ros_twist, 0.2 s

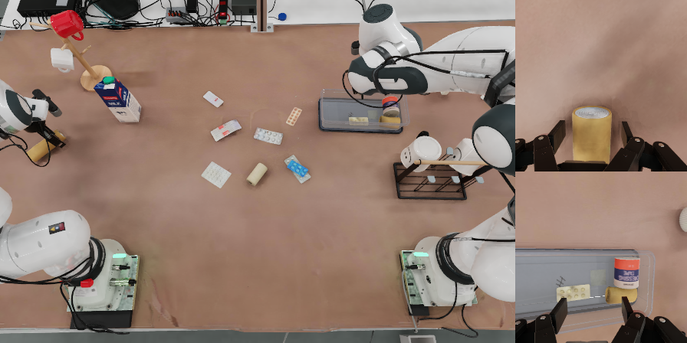R 542 -369 136, 1 -30 -95, 0 -95 30, 71. L 442 786 17, 0 -1 -100, -66 -75 1, 74. Camera -85 18 1038, 36 1 -93, 0 -100 -2

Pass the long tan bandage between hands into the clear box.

right_twist: {linear: {x: 0.000, y: 0.000, z: 0.000}, angular: {x: 0.00, y: 0.00, z: 0.00}}
right_gripper: {position: 0.071}
left_twist: {linear: {x: 0.002, y: 0.000, z: -0.002}, angular: {x: 0.00, y: 0.00, z: 0.00}}
left_gripper: {position: 0.034}
